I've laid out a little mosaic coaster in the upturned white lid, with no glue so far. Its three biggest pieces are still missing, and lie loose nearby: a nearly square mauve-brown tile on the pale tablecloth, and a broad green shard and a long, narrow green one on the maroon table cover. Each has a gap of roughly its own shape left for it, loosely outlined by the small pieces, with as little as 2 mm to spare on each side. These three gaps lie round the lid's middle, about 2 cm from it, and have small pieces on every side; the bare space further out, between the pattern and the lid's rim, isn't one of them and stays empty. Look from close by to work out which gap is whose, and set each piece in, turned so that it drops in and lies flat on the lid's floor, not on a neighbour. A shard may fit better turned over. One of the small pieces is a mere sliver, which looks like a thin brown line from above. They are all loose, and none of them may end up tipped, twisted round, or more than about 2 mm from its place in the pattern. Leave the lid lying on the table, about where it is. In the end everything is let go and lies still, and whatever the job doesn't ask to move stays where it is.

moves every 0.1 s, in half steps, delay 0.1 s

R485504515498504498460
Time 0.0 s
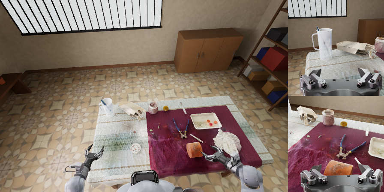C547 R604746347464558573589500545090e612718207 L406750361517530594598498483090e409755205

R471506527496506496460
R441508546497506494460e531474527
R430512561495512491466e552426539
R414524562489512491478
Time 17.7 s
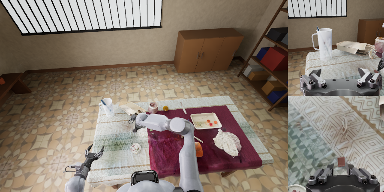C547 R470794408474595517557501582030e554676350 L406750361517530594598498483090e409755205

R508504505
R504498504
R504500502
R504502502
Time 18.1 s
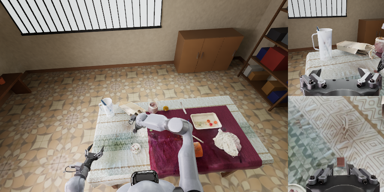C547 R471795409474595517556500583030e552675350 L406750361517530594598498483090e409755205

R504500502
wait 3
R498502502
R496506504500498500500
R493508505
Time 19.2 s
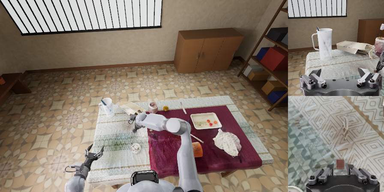C547 R470796410474595516554500584030e549676350 L406750361517530594598498483090e409755205

R500504504
R498506502
R498508500
R500510498
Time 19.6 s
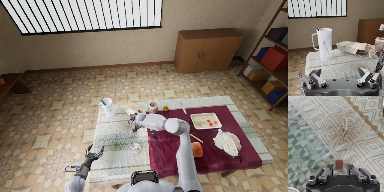C547 R470797411475595517554499584030e547675350 L406750361517530594598498483090e409755205

R500508498
R498506498
R498506500
R498508500
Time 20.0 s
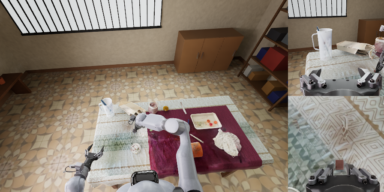C547 R470798410474595517554500584030e547676350 L406750361517530594598498483090e409755205

R500508498
R500508498
R500508498
R500500500
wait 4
R500500496
R500498496500500500487
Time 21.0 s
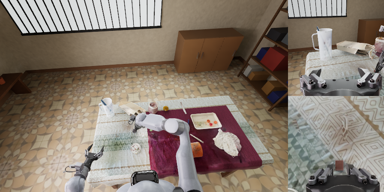C547 R470798411474595517554500584030e547676350 L406750361517530594598498483090e409755205

R500500498500500502487
R500500500500500502490
hold
hold
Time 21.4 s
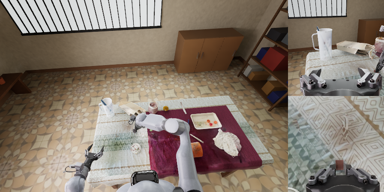C547 R470798410474595517554500584020e548676350 L406750361517530594598498483090e409755205

hold
R500494500500500500507
R500490500
R500482500
R500476500
R498482500
R498492500
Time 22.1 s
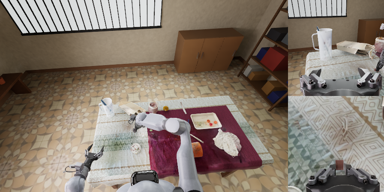C547 R470795410474595517554500584020e548674350 L406750361517530594598498483090e409755205

hold
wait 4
R501484486500506500500
R503470472500514500500
R504466436500520500500
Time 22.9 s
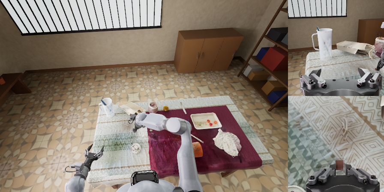C547 R470793409475595518557500582020e550672349 L406750361517530594598498483090e409755205

R510474402500526500500
R510490378498528500500
R511502370498528498500
R511518387498524498500
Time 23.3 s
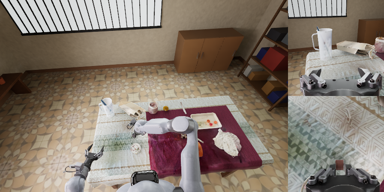C547 R472788391479595523574500568020e556665346 L406750361517530594598498483090e409755205

R509528404498520500500e533538511
R508534442500516500500e538564520
R498538460496510502500
R498524484
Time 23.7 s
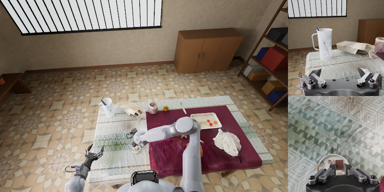C547 R474794375482595525583500556020e562670347 L406750361517530594598498483090e409755205

R500512496e523546510
R500506500e531554509
R498506496
hold
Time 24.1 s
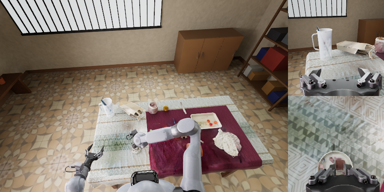C547 R474795374482595525583501556020e565676349 L406750361517530594598498483090e409755205

R502504502e504512502
R502504502e504512502
hold
hold
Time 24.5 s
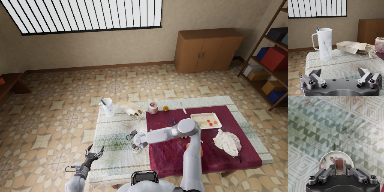C547 R474796374483595525583501556020e565678349 L406750361517530594598498483090e409755205

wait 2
R500502502500502500500
R500504502e512528503
Re516534504
R498504496
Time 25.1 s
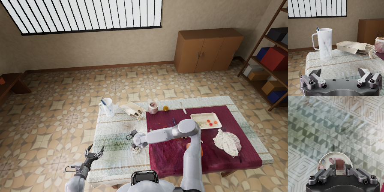C547 R474796375483595525584500555020e566681349 L406750361517530594598498483090e409755205

R498502498
hold
Re506514501
Re506512501
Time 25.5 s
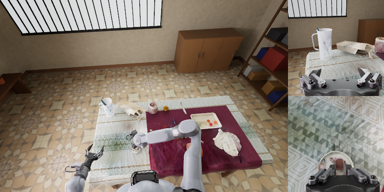C547 R474796375483595525583500555020e567683350 L406750361517530594598498483090e409755205

hold
hold
hold
R500498500500500500514
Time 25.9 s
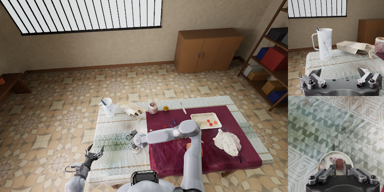C547 R474797375483595525584500555020e568684350 L406750361517530594598498483090e409755205

R500498500500500500506
R500494500
R500490500e510512499
R500484500e512512499
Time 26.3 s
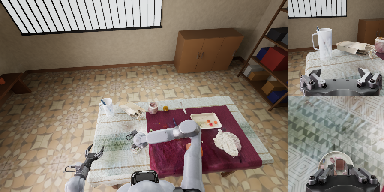C547 R474796375483595525584500555027e568684350 L406750361517530594598498483090e409755205

R498484498
R503482494
R507482493
R504486496
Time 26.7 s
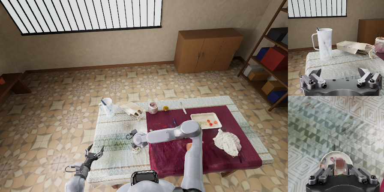C547 R474793374483595525584501555027e570684349 L406750361517530594598498483090e409755205

R502494498
hold
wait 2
R511486511500498498505
R518474520500496498505
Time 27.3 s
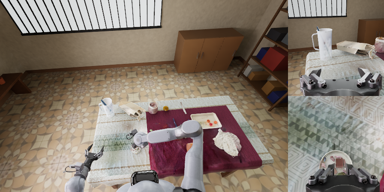C547 R475792374483595525583500555027e572683349 L406750361517530594598498483090e409755205

R538472546498496500500
R554478564496494500500
R570486581498494498500
R572494581498492496500e524468484
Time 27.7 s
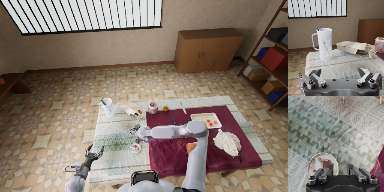C547 R483787382483596522580501560031e577679346 L406750361517530594598498483090e409755205

R574504582496492496500e489428485
R578504586497494494500
R584510589499494492500
R584514589501492494500
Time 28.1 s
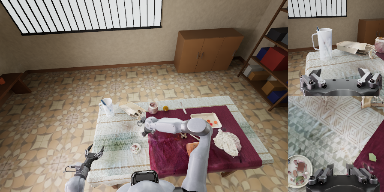C547 R496788397483597517576502566031e576669344 L406750361517530594598498483090e409755205

R575520576499494494500
R564524565499496494500e461494508
R540522544
R527522529500498498500
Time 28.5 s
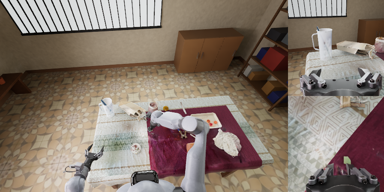C547 R510792411485598516572500569031e568664344 L406750361517530594598498483090e409755205

R507518509e477500506
R504510502e478492502
hold
hold
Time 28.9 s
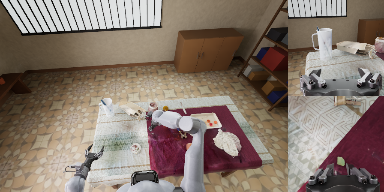C547 R511794412485598514571501570031e565665345 L406750361517530594598498483090e409755205

hold
hold
R498502504
R495504506
R495508508e472494503
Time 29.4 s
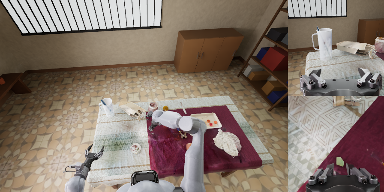C547 R511794413485598515572500570031e565664345 L406750361517530594598498483090e409755205

R498508502e468490501
R504504504
R501504508
R498508504
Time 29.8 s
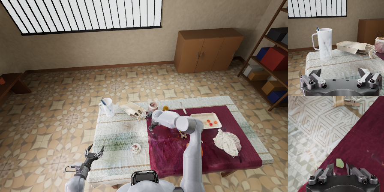C547 R510795414485598515572500570031e561664345 L406750361517530594598498483090e409755205

R498512500
R498512498e484500502
R500510498e482498502
R502506500
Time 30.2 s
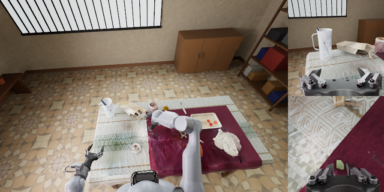C547 R510797414485598515572501570031e559664346 L406750361517530594598498483090e409755205

R502504502
R500504500
R500506500
R500508498
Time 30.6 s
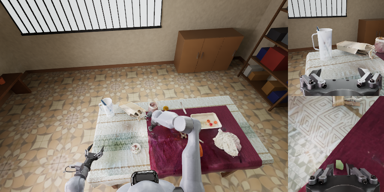C547 R510797414485598515572500570031e558664346 L406750361517530594598498483090e409755205

R500508498
R500508498
R500508498
R500508500
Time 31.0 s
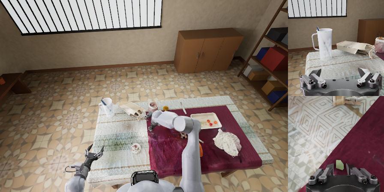C547 R510798414485598515572501570031e558664346 L406750361517530594598498483090e409755205

R500508498
R500510498
R500500500
hold
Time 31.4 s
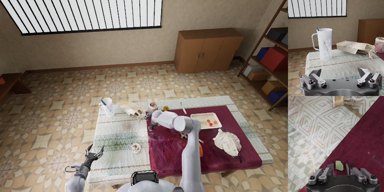C547 R510798414485598515572500570031e558665346 L406750361517530594598498483090e409755205

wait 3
R500500498
R502500496
R502502496500498498485
R502500496500498498485
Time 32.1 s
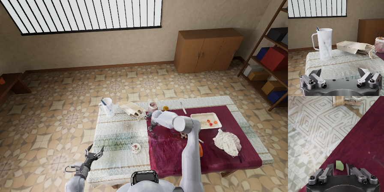C547 R510798414485598515571501570029e558665346 L406750361517530594598498483090e409755205

R502500498500500500488
hold
hold
hold
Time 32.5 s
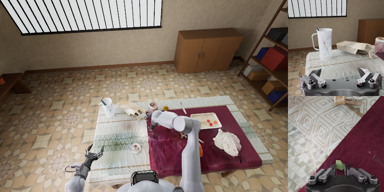C547 R510798414485598515571500570018e558664346 L406750361517530594598498483090e409755205

hold
R500494500
R500490500
R500484502
R500480500
R498486500
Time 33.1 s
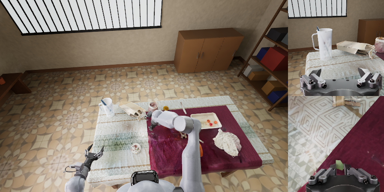C547 R510796414485598515571500570018e558663345 L406750361517530594598498483090e409755205

R498494498
hold
hold
hold
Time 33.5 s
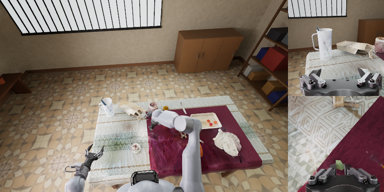C547 R510795414485598515571500570018e558662345 L406750361517530594598498483090e409755205

hold
R494492495500490500500
R493486493500480500500
R485482488500468500500
R478484480500460498500
R472486475502454498500
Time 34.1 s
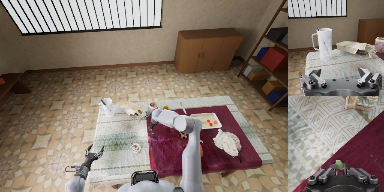C547 R508792411483598511558501582018e558660344 L406750361517530594598498483090e409755205

R471488471500450500500
R473492467500450498500
R471494471502452498500
R469494469500452498500e508508503
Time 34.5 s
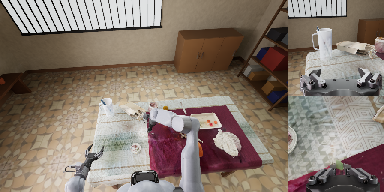C547 R502790405480598505525500597018e554658343 L406750361517530594598498483090e409755205

R471496469500452498500e517518508
R463496468500452502500
R463498466500450502500
R467500467500450500500e501518508
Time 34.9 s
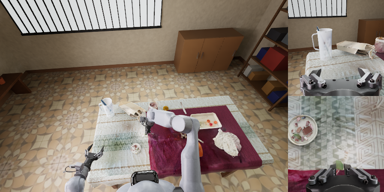C547 R496789398480598499490499599018e555659344 L406750361517530594598498483090e409755205

R469498471500452498500e509524511
R461500468498454502500
R461500468500452502500
R467502469502450500500e495522510
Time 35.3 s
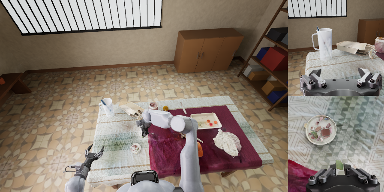C547 R490788391482598492455499590018e554662345 L406750361517530594598498483090e409755205

R469502469500450498500e503530512
R461504464498452502500
R461504468500452502500
R467504467500450500500
